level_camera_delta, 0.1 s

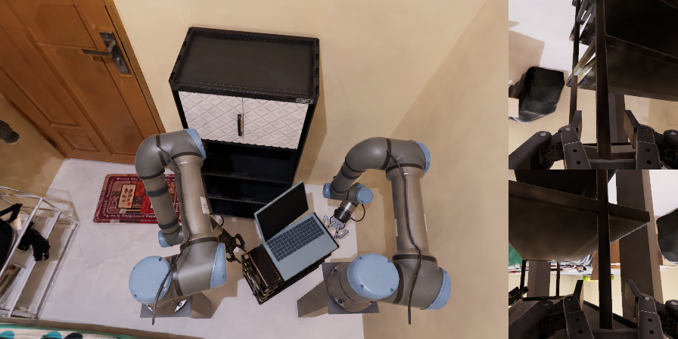R 395 1408 431, -55 42 -72, 79 -1 -61, 48. L -32 1390 330, 67 57 -48, 58 0 82, 49. Camera 1870, 2 86 51, 100 -2 0

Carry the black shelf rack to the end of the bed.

R498501499500500500501 L502502499500500500499
